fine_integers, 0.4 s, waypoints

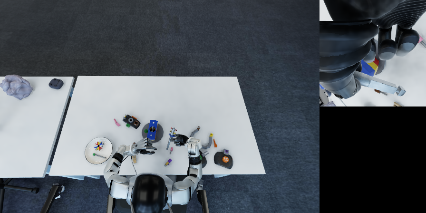R 293 -86 159, 11 97 21, 59 11 -80, 13, tips -41 79 127, -39 106 126, -32 75 77, -47 78 73, -57 81 60. L 211 3 175, -33 -93 -15, 34 -26 90, 29, tips 13 75 132, 11 118 130, 14 81 76, 29 84 75, 42 84 66. Camera -6 -28 1121, 48 2 -88, 8 -100 2
29263,-8644,15898,-13404,-3423,-6098,1327,-4106,7886,12662,-3852,10567,12621,-3248,7536,7737,-4713,7780,7293,-5701,8071,5986,21125,324,17485,17511,664,-5597,2913,1285,7516,13207,1100,11776,13035,1389,8132,7635,2907,8379,7471,4239,8436,6621

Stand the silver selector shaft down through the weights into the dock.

25944,-6432,16857,-10254,417,-6547,0,-4104,7874,12669,-3852,10573,12623,-3250,7536,7739,-4713,7780,7293,-5701,8071,5985,20998,182,17761,17385,647,-5672,2698,1284,7514,13208,1100,11777,13036,1389,8132,7635,2907,8379,7471,4240,8435,6624
